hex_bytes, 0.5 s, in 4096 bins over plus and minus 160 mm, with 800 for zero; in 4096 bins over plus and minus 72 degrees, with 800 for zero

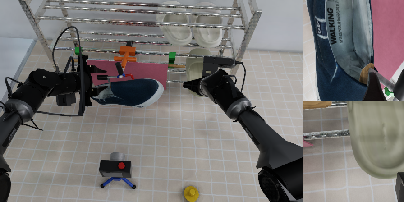R 176 614 493, 8 80 60, 99 0 -13, 0. L -156 554 477, 51 60 62, -5 -70 72, 40. Camera 764, 0 81 58, 100 0 0

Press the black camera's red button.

6385C53F288A78D6D5FFF7777A84B37FA82D99C99A
